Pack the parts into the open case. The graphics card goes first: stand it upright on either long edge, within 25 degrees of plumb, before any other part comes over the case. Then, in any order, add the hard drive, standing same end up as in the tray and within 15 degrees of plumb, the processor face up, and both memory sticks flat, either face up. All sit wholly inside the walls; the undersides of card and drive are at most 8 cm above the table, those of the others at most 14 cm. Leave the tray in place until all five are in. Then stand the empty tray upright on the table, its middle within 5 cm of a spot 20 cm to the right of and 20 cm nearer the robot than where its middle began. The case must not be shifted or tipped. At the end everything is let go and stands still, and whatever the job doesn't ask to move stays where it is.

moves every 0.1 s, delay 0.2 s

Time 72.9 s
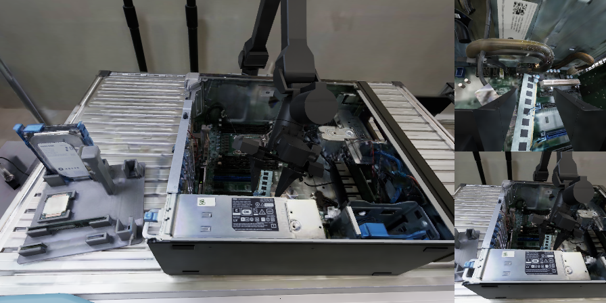C548 R524600311472569433404473512049

R501483503
R502465506
R502448505
R500442503
R492440503500503499500
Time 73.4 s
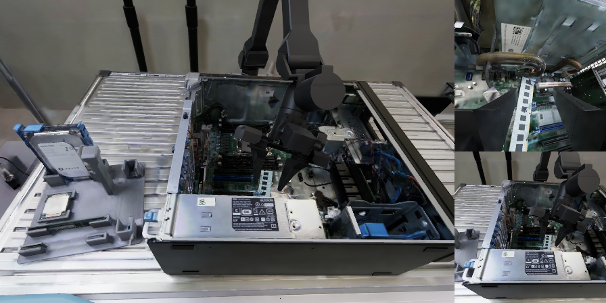C548 R524593312472569433404473512049

R485441505499505498500
R472448507498510498500
R463454508498513497500
R454460509498516497500
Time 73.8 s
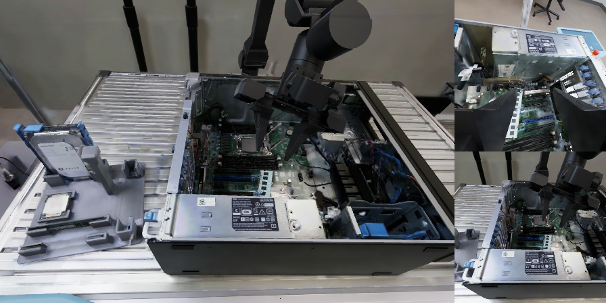C548 R520567313470569434405474517049

R452463510497516496500
R451465510497516496500
R450464510497517496500
R451464510497517496500
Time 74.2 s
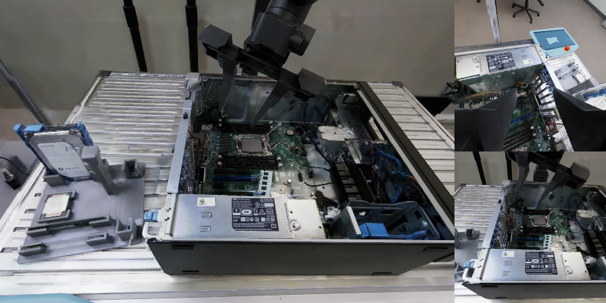C548 R505553316460568439409479535049

R451466510498517496500
R452465510498517497500
R453465510497517497500
R472480506498510498500
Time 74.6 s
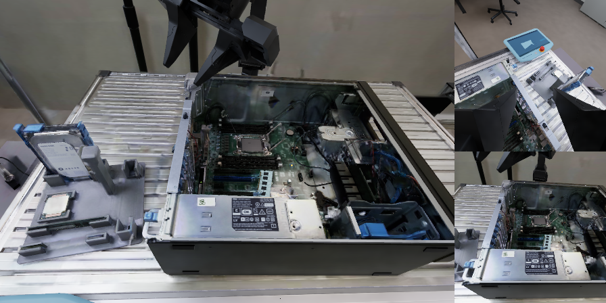C548 R482537320449569448420486559049

R491494502499503499500
R501501498
hold
hold
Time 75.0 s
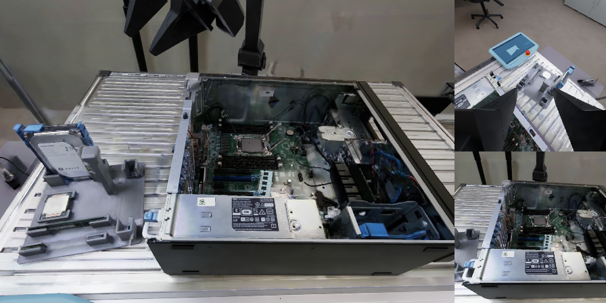C548 R473530323445569453428489568049

hold
hold
R487511498500505498500
R454538495498517495500
R418572498496531491500
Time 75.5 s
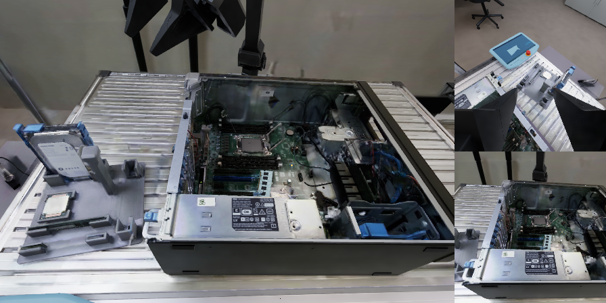C548 R472531322445569453428489569049

R400593511494539489500
R407591525494537491500
R438563524495525494500
R475526511498510498500
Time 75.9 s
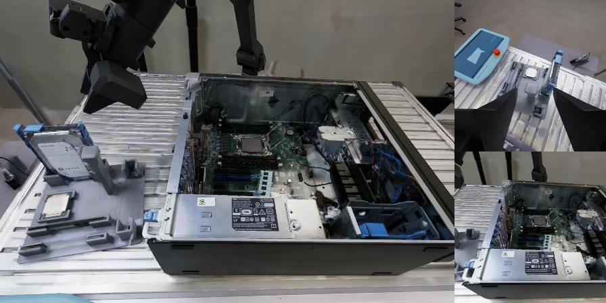C548 R441560326437574475462500593049

R497504501
R501498499
hold
hold
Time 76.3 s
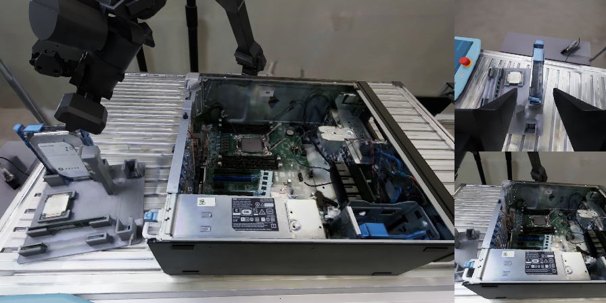C548 R430572331437575482477503597049

hold
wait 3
R496505498
R494509497500501501500
R493510497
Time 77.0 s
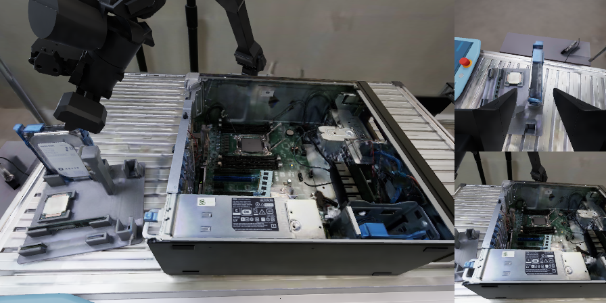C548 R430571331436575482477504597049

R493510497
R494507498
R494506498
R494507498501500500500
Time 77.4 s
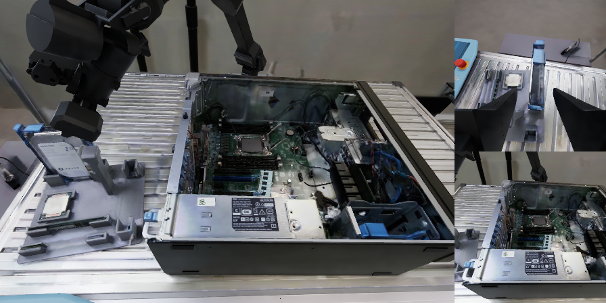C548 R427575330435574483478503598049

R494506498
R495506498
R496505499
R497505498
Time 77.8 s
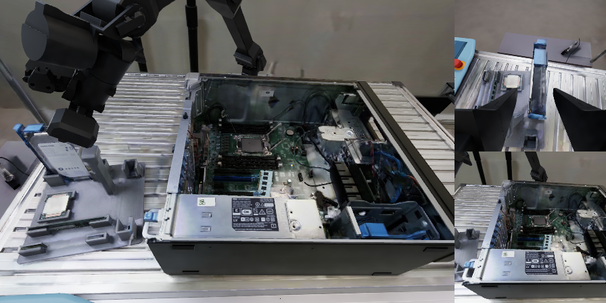C548 R425577329435575484478502598049

R497503498
R497503498
R497504499
R497504499
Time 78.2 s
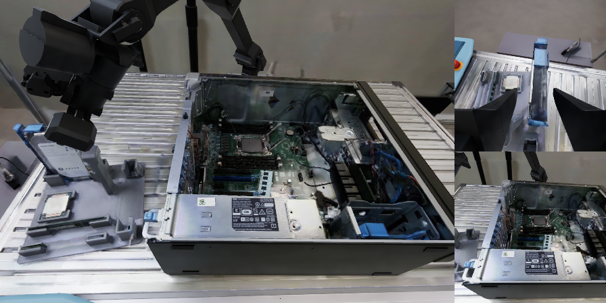C548 R424579329435575484478502598049

R497504499
R497504499
R497504499500500501500
R497504499
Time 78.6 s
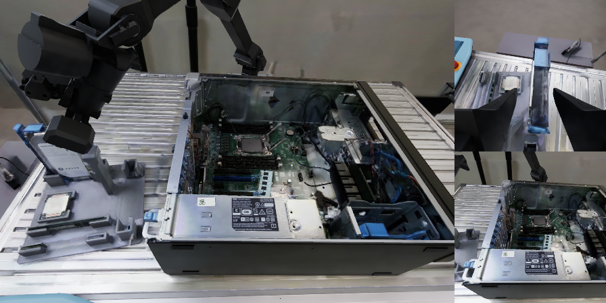C548 R423580329435575484478502598049

R497504499
R497504499
R496504499
R498503500500501500460
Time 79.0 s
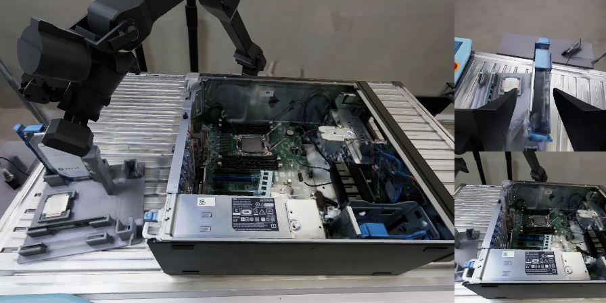C548 R422581328435574484478502598049

R500500499500500500460
R500500499500500500465
R499500500500500500480
R500500500500500500481
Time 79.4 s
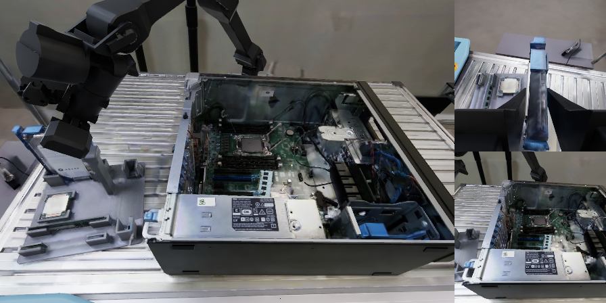C548 R421582328435574484478502598021

R500500500500500500481
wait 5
R501491500
R501481501
R500474501
R499470501
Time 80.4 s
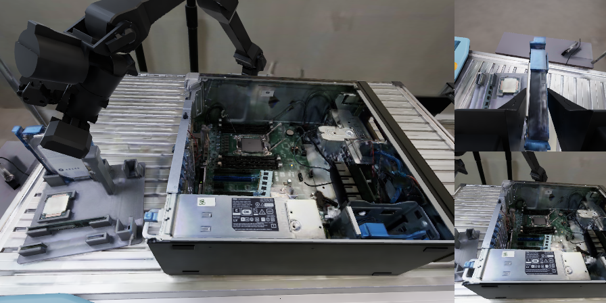C548 R421582328435574485478501598020

R506464504
R512459508
R518452512498499502490
R521445515496498503490
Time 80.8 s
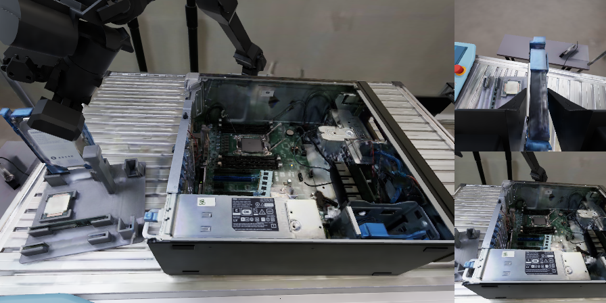C548 R423571329436575485478501598020

R527450511496492501490
R532454506496487500490
R534464500496483498490
R534472497495481497490
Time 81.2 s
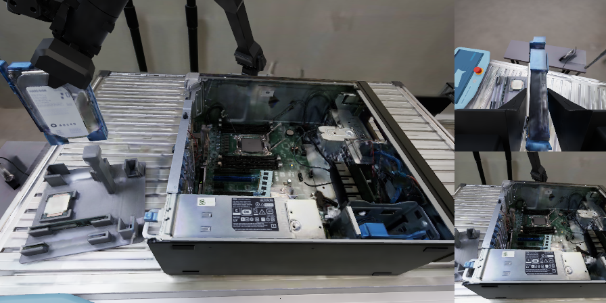C548 R432551333436574478472505596020

R532476496495481498490
R532476496494481499490
R532475497493481500490
R533476497493480500490
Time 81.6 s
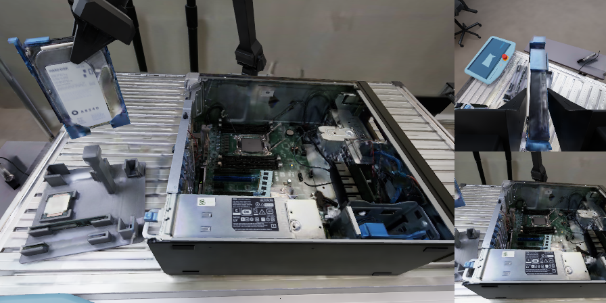C548 R445541332448574458449512585020

R532475497493480499490
R532474497493481499490
R533474498493481500490
R533475498493481500490
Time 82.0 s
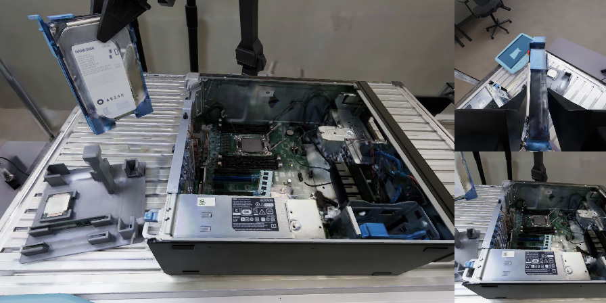C548 R457532330463570439429520567020

R533476498494480499490
R533475498494480499490
R533474498493481500490
R532476498493481499490
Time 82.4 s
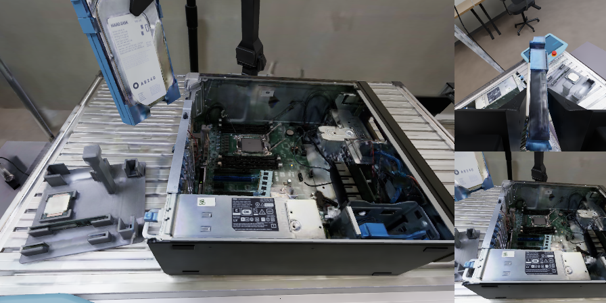C548 R470523328482565426415527544020

R519484499495489500490
R507491501497496500490
hold
hold
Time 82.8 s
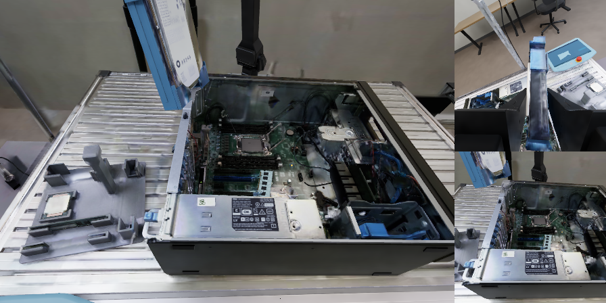C548 R480516327499560420408531524020

R501498500
R500497500
R500498500
R501498500
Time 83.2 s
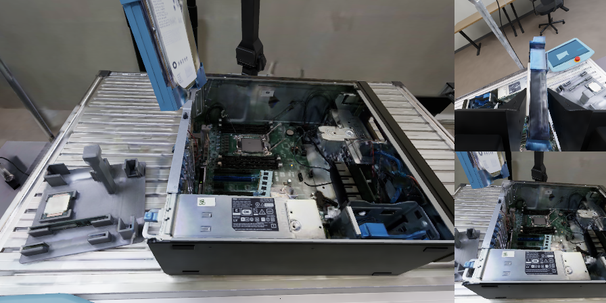C548 R480516327499560420408531524020

hold
hold
hold
R500502499501500501490
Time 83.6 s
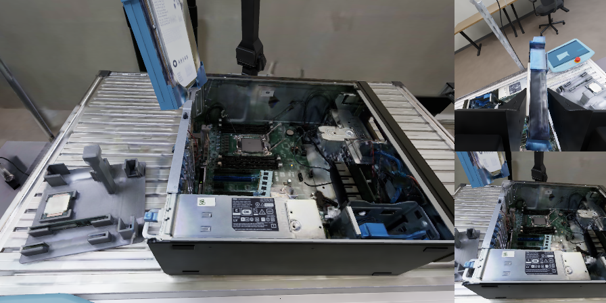C548 R480516327499559420408531524020

R503509496502499501490
R507518492503497503490
R510528488504496504490
R514535487505494505490
R518542487505493506490
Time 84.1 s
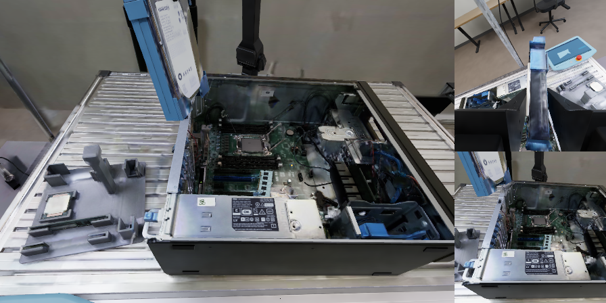C548 R482521325499562421407528523020

R521548489506493507490
R524553492506493507490
R526553496506492507490
R526553500506492507490
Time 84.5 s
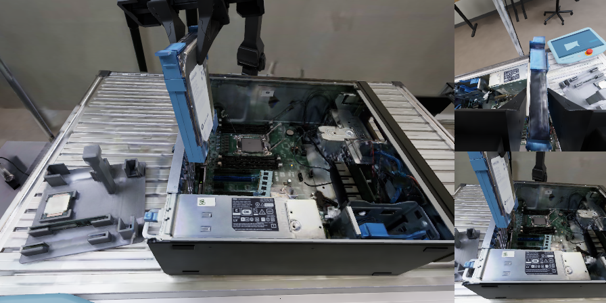C548 R489538321501568426403519516020

R526549504505492508490
R523545507504493507490
R519538508504494506490
R514529508503496504490
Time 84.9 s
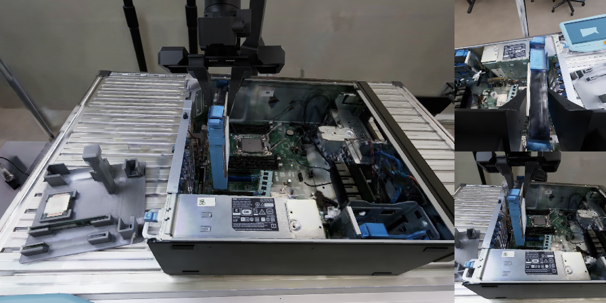C548 R500559321503574432401509505020

R508517505501498503490
R503506502
hold
hold
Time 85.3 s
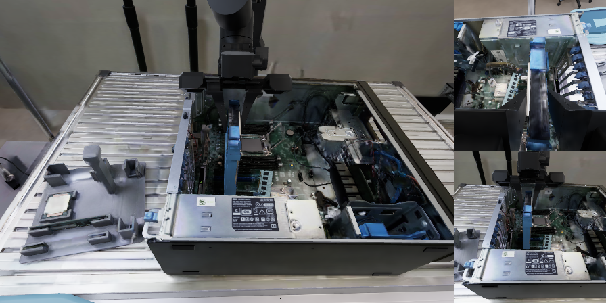C548 R506569324503576435400504500020

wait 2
R498502499
R496505498
R495505497500500501490
R496506498
R497505498499500501490
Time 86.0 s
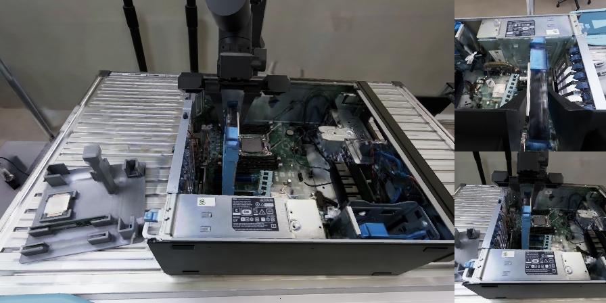C548 R504569324502576435400503500020

R497504498
R497503498
R497503498500501501490
R498503499
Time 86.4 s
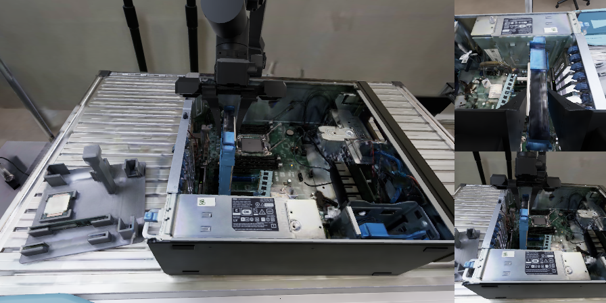C548 R503571323501575434400502500020

R499503499
R499505500
R499505499
R499505499
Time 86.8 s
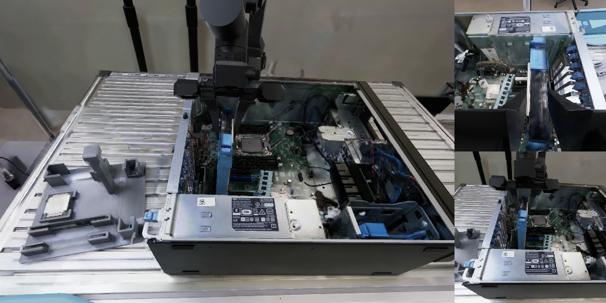C548 R502572323500575434400501501020

R499504499
R499504499
R499505499
R499505499
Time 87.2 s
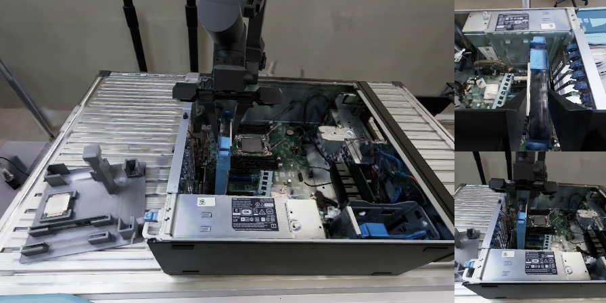C548 R502574323500575434400501501020

R500503499
hold
hold
hold
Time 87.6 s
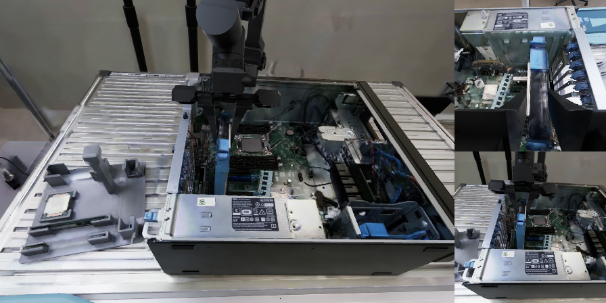C548 R501575322500575433400501501020

hold
R500502501
hold
R499501500500500501534
R500501500500500501534
R500501500500500500530
R500500500500500500509
hold
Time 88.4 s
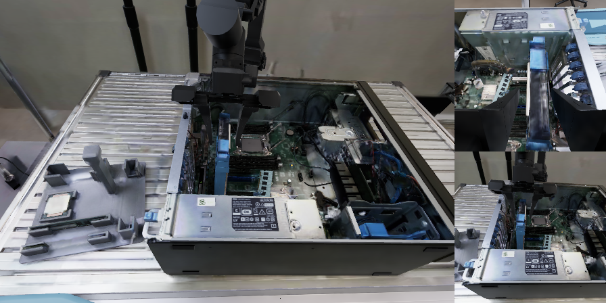C548 R501575322499574433400500501049

hold
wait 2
R500490507
R500479513
R501472515
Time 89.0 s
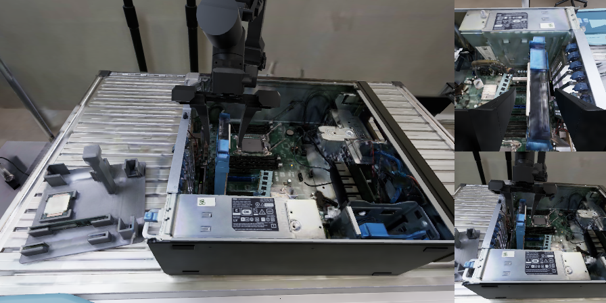C548 R501574322499574433400500501053

R500471516
R492467511
R484463506499500501500
R470463501498500502500
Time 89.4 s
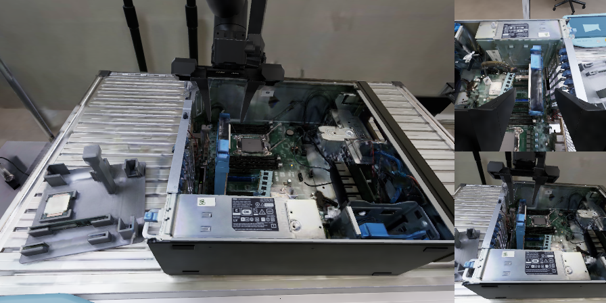C548 R501565327499574433400500501053

R461467499498500502500
R457469498497500502500
R458469499497500502500
R459469499498500502500
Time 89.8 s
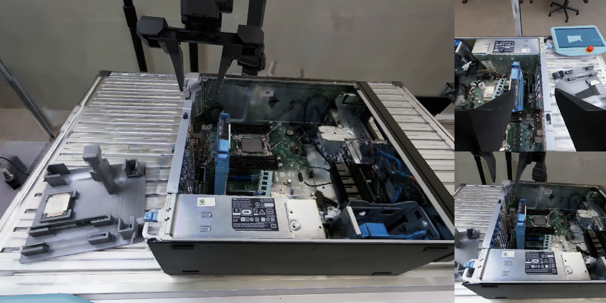C548 R488549328497573431400498502053

R458468499498500502500
R459469498498501502500
R460469498497500502500
R477481499
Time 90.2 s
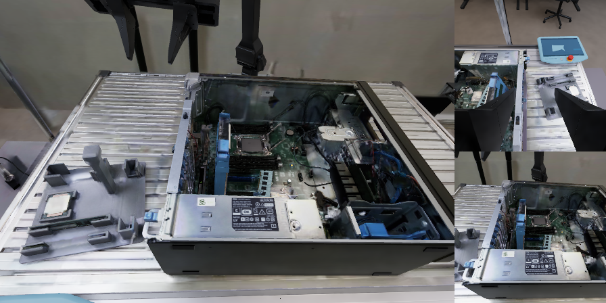C548 R470537328495570429400496502053

R493494500
hold
hold
hold
